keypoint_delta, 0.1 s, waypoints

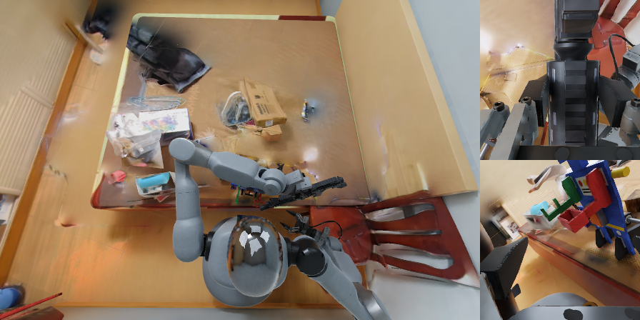R 264 1215 67, -84 10 53, 51 49 71, 98. L 314 950 164, 65 76 0, 19 -16 -97, 45. Camera 1454, 1 95 32, 100 -1 0

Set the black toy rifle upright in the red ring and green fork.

R500509498498503490492506492 L431514464450535526474517441
